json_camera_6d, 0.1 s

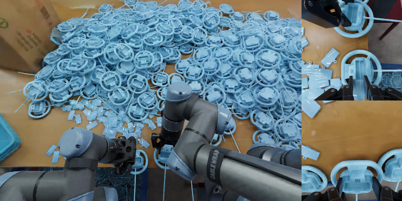R 67 215 671, -6 79 61, 99 11 -6, 57. L -84 230 654, 34 42 84, 0 90 -44, 23. Camera 750, 0 -45 -89
{"right": {"position": [0.067, 0.215, 0.671], "rotation": [0.112, -0.604, 0.789, 0.992, 0.113, -0.055], "gripper": 0.057}, "left": {"position": [-0.084, 0.230, 0.654], "rotation": [0.941, -0.148, -0.304, -0.003, 0.896, -0.445], "gripper": 0.023}}

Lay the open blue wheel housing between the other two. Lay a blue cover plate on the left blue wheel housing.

{"right": {"position": [0.058, 0.222, 0.672], "rotation": [0.042, -0.609, 0.792, 0.999, 0.042, -0.020], "gripper": 0.017}, "left": {"position": [-0.076, 0.235, 0.656], "rotation": [0.941, -0.158, -0.300, 0.007, 0.894, -0.448], "gripper": 0.000}}
